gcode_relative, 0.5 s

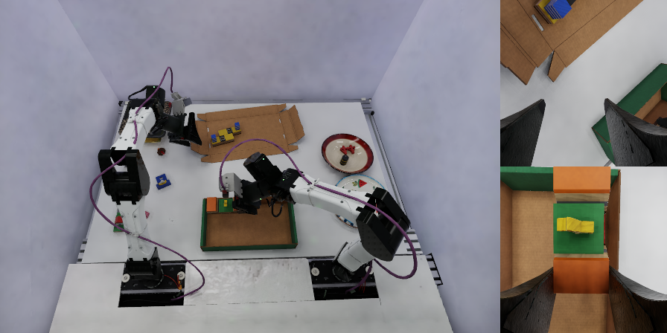R 200 27 114, 1 73 -68, 100 3 4, 48. L 452 192 122, 22 -63 -74, -34 -76 55, 64. Camera -158 4 953, 51 -2 -86, -3 -100 1

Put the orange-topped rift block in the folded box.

T1 G91 G1 X0.4 Y0.1 Z0.2 A0.0 B0.0 C0.0 S3.8
T2 G91 G1 X21.1 Y-1.2 Z-4.4 A3.7 B-23.9 C-18.2 S64.2
